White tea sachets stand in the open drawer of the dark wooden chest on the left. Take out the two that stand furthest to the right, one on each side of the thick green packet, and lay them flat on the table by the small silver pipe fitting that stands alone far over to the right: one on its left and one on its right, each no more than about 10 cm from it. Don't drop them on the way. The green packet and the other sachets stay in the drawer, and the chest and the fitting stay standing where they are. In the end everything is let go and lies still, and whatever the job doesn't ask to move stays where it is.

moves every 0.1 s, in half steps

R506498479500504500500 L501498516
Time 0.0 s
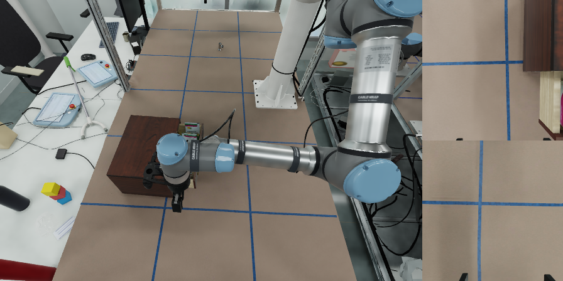C554 R489691736498600509505491599088 L474684319497600498507502600088

R512496459500508500500 L503496534
R525490418498518500500 L506492566500500500492
R536486384496524500500 L508490594500500498492
R549480345496532500500 L511486629502500498485
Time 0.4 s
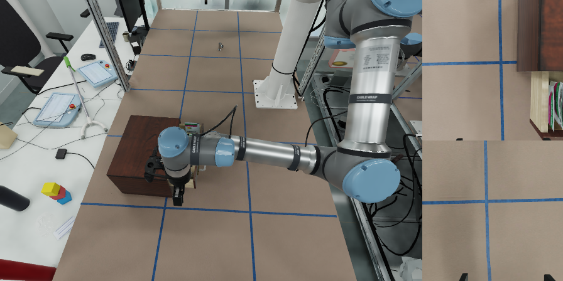C554 R491690728498600508511492599088 L474683325497600498507502600086

R556478316496538500500 L512484656502502498485
R562474296494542501500 L513482675502502498483
R567474283494546501500 L517480689502502498485
R569472279494546501500 L517480695502502498483
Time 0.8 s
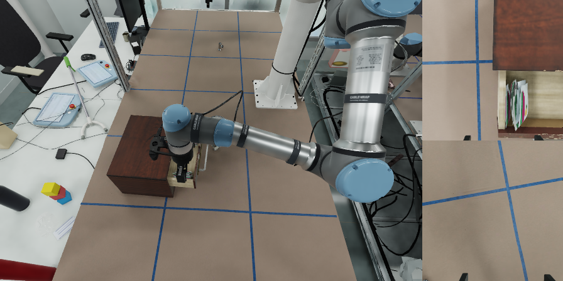C554 R498687705499600506528494596088 L476681345498600499508501600071

R571472277494548501500 L516478701502502498485
R571472275494548501500 L516478701502502498482
R571472275494548501500 L516478701502502498485
R571472275494548501500 L518478701500502498482
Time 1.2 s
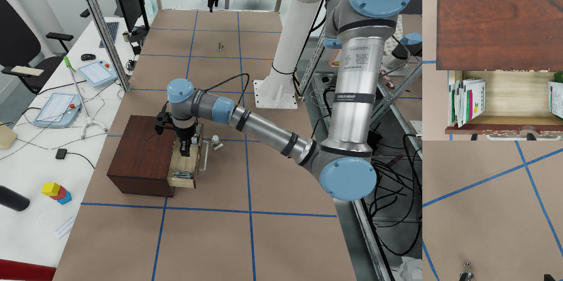C554 R506684678500600504546497589088 L477678369499600499508501600056

R573472275494548501500 L518478701500502498485
R569472281494546501500 L517478691500502498484
R568472287494544501500 L516480681502500500487
R560474310496540500500 L514482657502500500488
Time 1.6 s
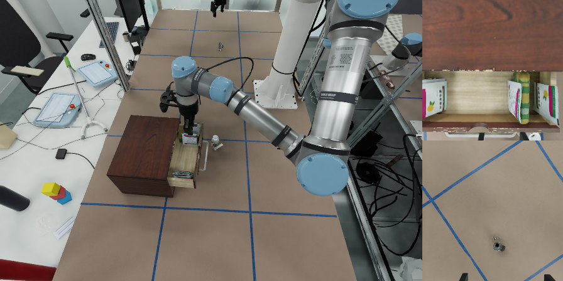C554 R514681652500600502563498578088 L479676392500600500509500600042

R553478331496536500500 L512484637502500500491
R542482366496528500500 L509488608500500500492
R535486395498522500500 L508490586500502500495
R522490430498514500500 L505494558
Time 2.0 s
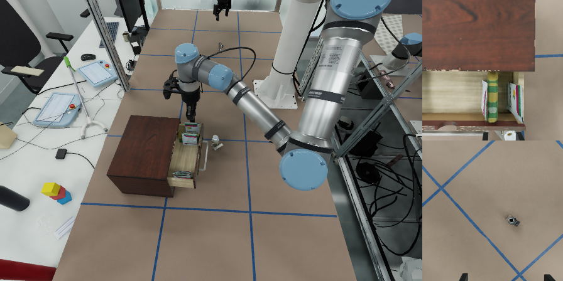C554 R519679634501600500572499569088 L480674406500600500509500600034

R514494457500508500500 L503496536
R508496475 L502498520
R503498488 L501498510
R501498494 L501498506
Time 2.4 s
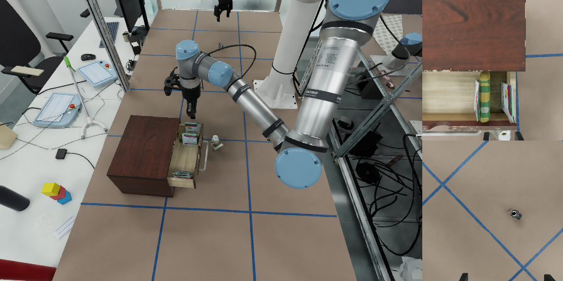C554 R520679631501600500574499567088 L480674409500600500509500600032

R502498496
hold
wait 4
L495514507500498500500
L489528515500496500500
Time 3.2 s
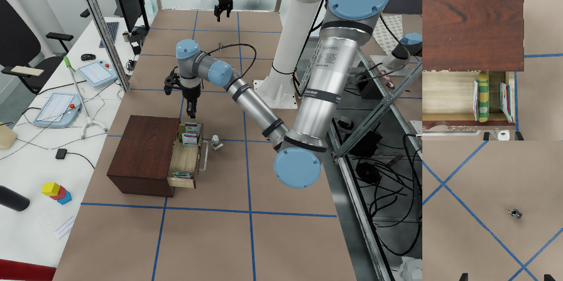C554 R521678630500600500574499567088 L480674410500600500509500600032

L481556530500492500500
L473580540500490498500
L473598538500490500500
L479608534500494500500
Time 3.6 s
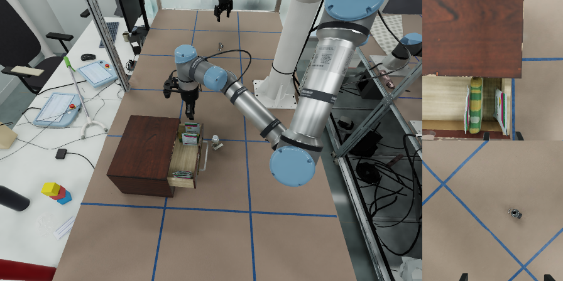C554 R521678630500600500574499567088 L478682414500600500506500600032

L486604523
L491596513
L496582504
L498570500
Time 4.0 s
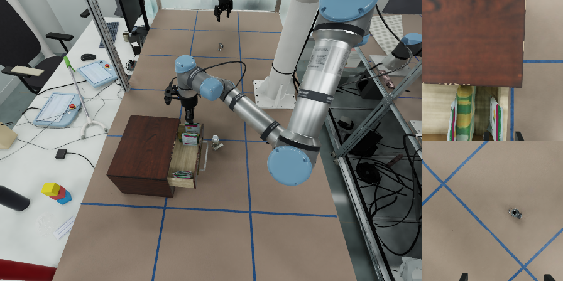C554 R521678630500600500574499567088 L476693416499600500505500600032

L500548500
L500532498
L500518498500498498468
L500510498500498498468
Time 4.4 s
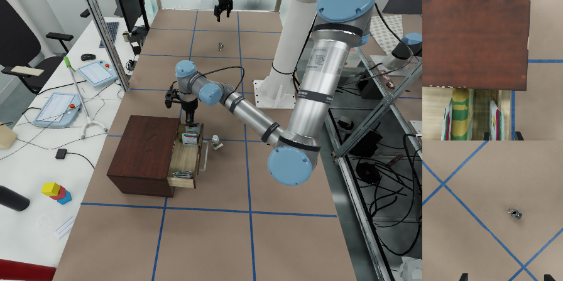C554 R521678630500600500574499567088 L476698416500600500505500600032

L500506498500500498468
L500504500
L500504500500500500477
L500502500500500500491
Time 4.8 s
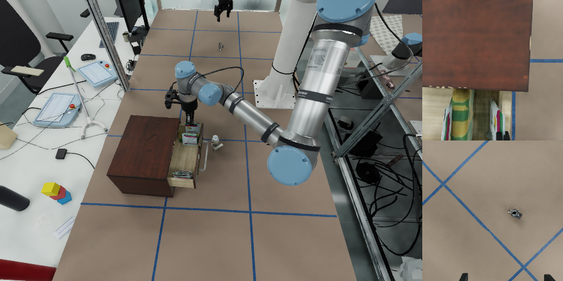C554 R521678630500600500574499567088 L476698416500600500505500600004

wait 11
R493498489498502500500 L502480500
R488494475 L502458500
R478488452496506498500 L502416500
R468484433494510499500 L498376500
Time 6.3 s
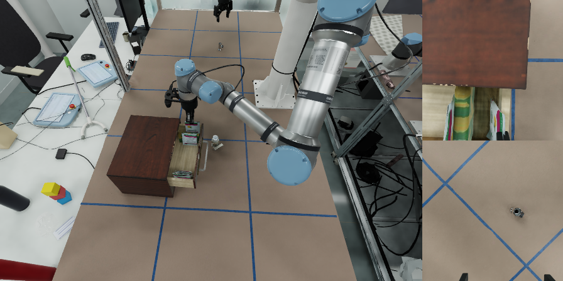C554 R519678627501600499575500566088 L477695416501600500505500600004

R456478406492514497500 L500346524508498501497
R446472384492516495500 L502326546514496503497
R438468367490520495500 L505360602533492505497
R433464353489520493500 L509398650549490508497
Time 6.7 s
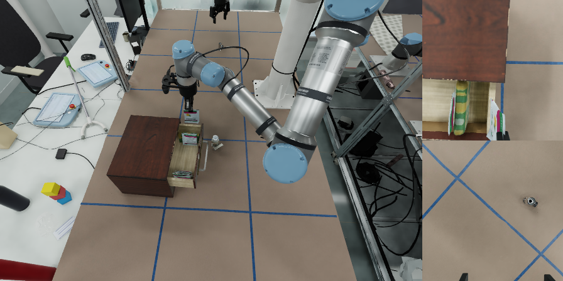C554 R513675615502600496579501561088 L477677422500600506503494600004

R430462346489522493500 L513440690563486509497
R428460342487522493500 L513466716571484510497
R428460340487522493500 L518484729575484509497
R427460338487522493500 L520492731575484509497
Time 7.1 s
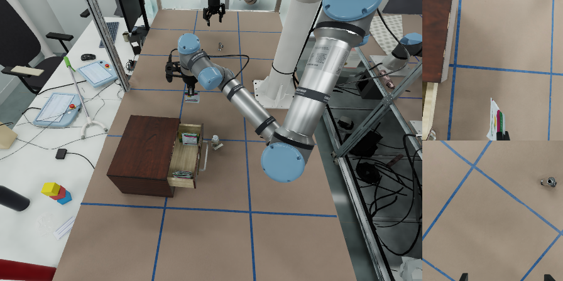C554 R505670597504599491584501554088 L477672447494594533498467594004

R427460338487522493500 L523496733577484509497
R427460338487522493500 L523496735577484507497
R429460338487522493500 L523494737579484507497
R429460338489522493500 L521494737579484507497
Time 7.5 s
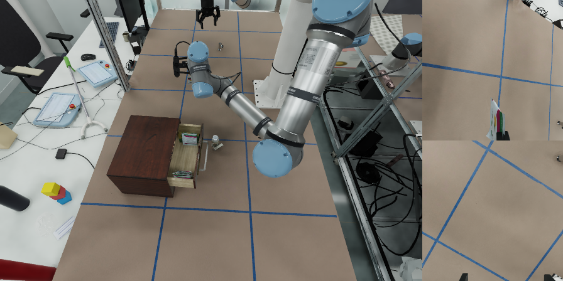C554 R496666578506599485589501545088 L479672475487579559494440579004

R430460340489522493500 L521494737579484507497
R430462342489522493500 L521492737579482509497
R435464353489520493500 L520492729577482507497
R440466363490518495500 L518492723575482507497
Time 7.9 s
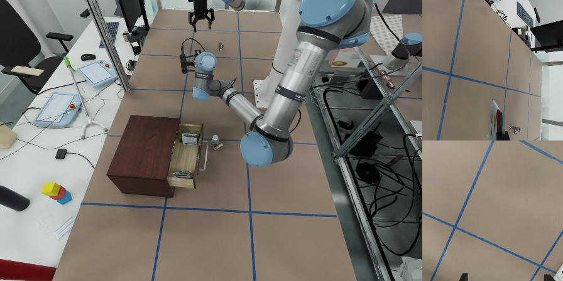C554 R487661559507598480593501537088 L481672503479556580492418556004

R449470382490514495500 L517492697567484506497
R457474397492512497500 L515492675561486507497
R467480419494510497500 L512492637547490506497
R474484436496508496500 L509494608537492505497
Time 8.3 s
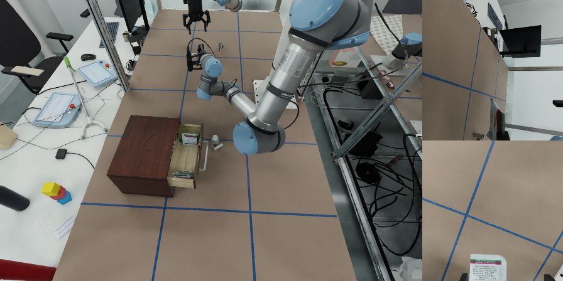C554 R481658547508597477595500531088 L483672525473534590492406533004

R484490455496506498500 L506494570524494502497
R491494471 L504496542516496501497
R496496482 L502496522508498501497
R499498490 L501496510
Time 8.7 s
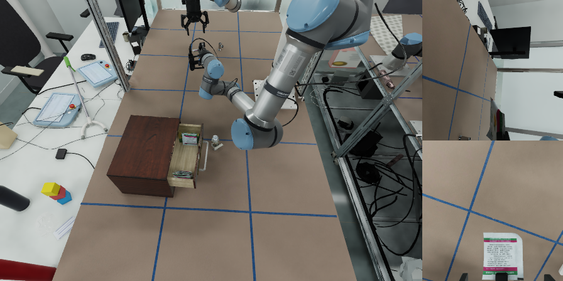C554 R480657543508597475596500529088 L483671531471527592492404526004

R499498494 L500496504
R502500496 L500496502
hold
hold
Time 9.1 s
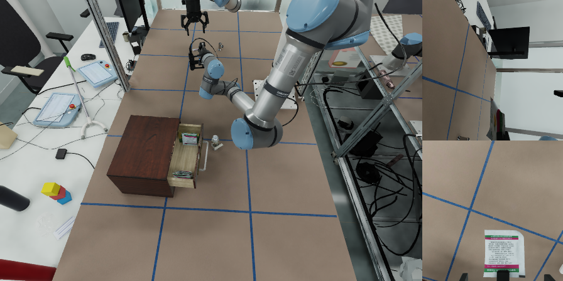C554 R480657542508596475596500529088 L483671532471526592493403525004

hold
R502516498500498500500
R504530496
R507558491500494502500
R511582489502494502500
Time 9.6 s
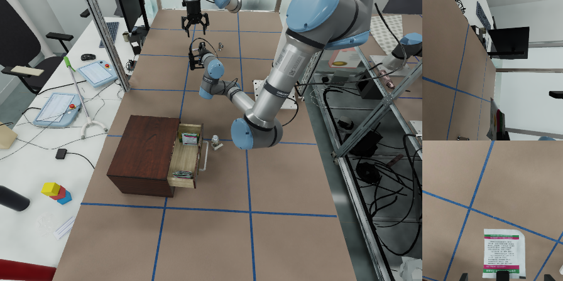C554 R481660541508596475595501531088 L483671532471526592493403525004

R511590487502494502500
R511590487
R509584487
R507578487
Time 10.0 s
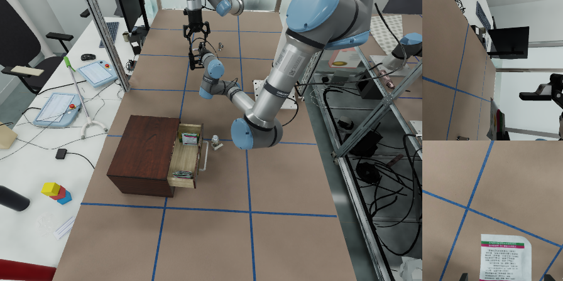C554 R482670539508597475594501533088 L483671532471526592493403525004

R507568489
R505560492
R504544496
R502530500
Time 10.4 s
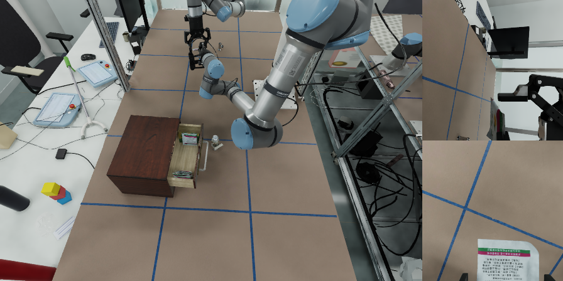C554 R483677537508597475594501533088 L483671532471526592493403525004

R500518502500500500460
R498512504500500500460
R498508504500500500460
R498504504
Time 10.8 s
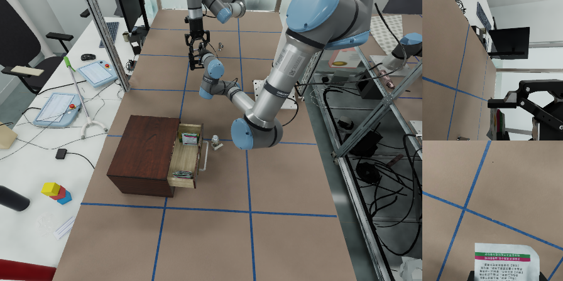C554 R483679537508597475594501533072 L483671532471526592493404525004

R498500502500500500460
R500498504500500500460
R500498504500500500460
R500498504500500500460
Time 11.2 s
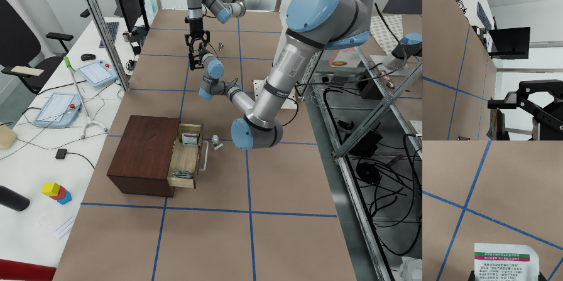C554 R483679537507596475594501533070 L483671532471526592493404525004

R500498504
R500498504
R500498504
R498498504 L500498502502500500529
R498498504 L500498500502500500529
R496504520 L504494482502500500529
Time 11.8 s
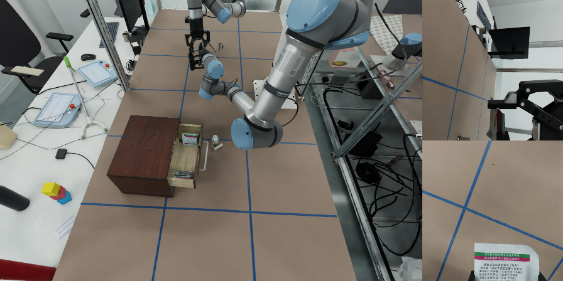C554 R483679537507596475594501533070 L483671532471526592493403525008

R491508539 L509488461502500500529
R490518573502502500490 L511488419490502499520
R491524603502504500490 L512488381480504498506
R510536638506508501490 L506494337461510495500
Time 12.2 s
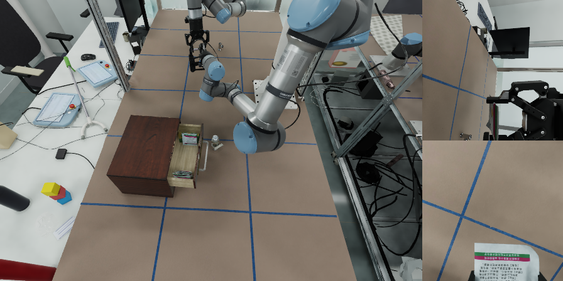C554 R482682545508597476595501533070 L484670524472528592493404527033

R530546662510514501490 L499500307445512493500
R550552678512518501490 L493504284435516492500
R563556687514522503490 L490508270429516492500
R571558691514522503490 L489508264427518490500
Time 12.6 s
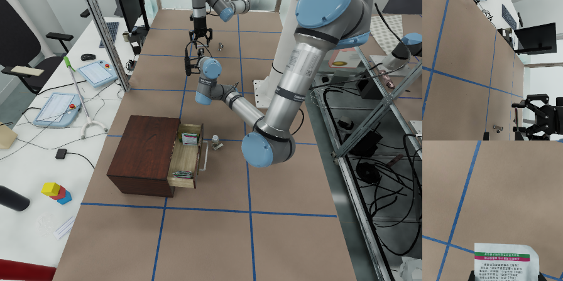C554 R487689565506598480596500526070 L484670499479551583493414551033

R577558692514522503490 L489508260425518491500
R581560692514522503490 L489508258425518491500
R583562691516522501490 L489506258425518491500
R583562691516524501490 L489504258427518490500
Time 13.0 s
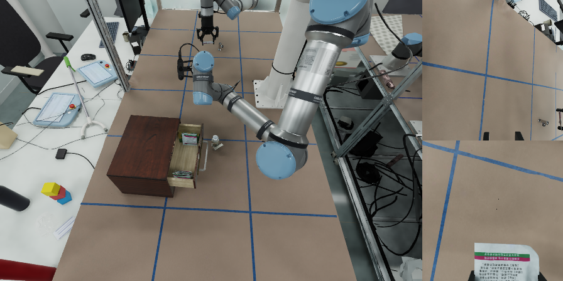C554 R497697589503599486599499517070 L481671471486576564496435576033

R583562689516524501490 L491504258427518488500
R583562689516524503490 L491504258427518488500
R583560689516524503490 L491504258427518488500
R580558682514522503490 L493504264429518488500
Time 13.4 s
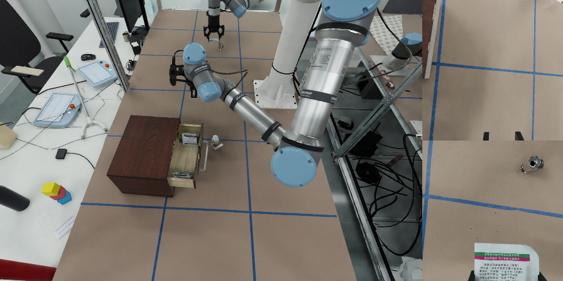C554 R507706612502600492600499507070 L479672442493592538500462592033

R576556676514520503490 L494504270431518490500
R568548655512518501490 L496502292437516490500
R560542635510516501490 L498502313443514491500
R548532606508512501490 L499500354455512494500
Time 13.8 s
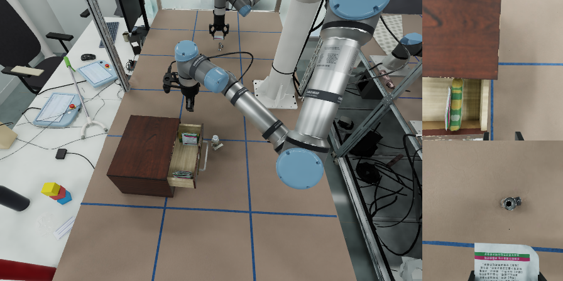C554 R515712631501600498600499499070 L478673417498599513506487599033

R535524583506510501490 L498500386465508495500
R523514554504506502490 L499500424478506496500
R513508531 L500498454486504497500
R505502516 L500498474492502499500
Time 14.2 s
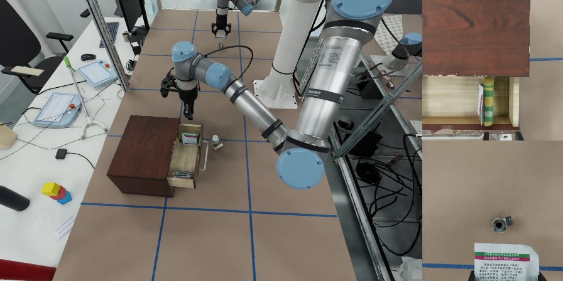C554 R519715639500600500600500496070 L478673406500600502509498600033

R503500506 L501498486
L501500492
L502500496
hold
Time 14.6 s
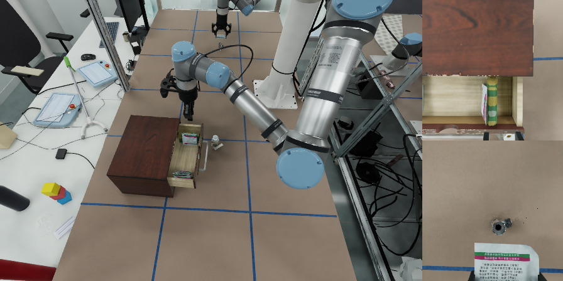C554 R519715640500600500600500496070 L478673405500600500509500600033

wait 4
R500500518 L496510496
R501502536 L493518493500502500500
R503508574 L487534485500504500500
R506514610 L482550479500506500500
R509522648 L478568474500510500500
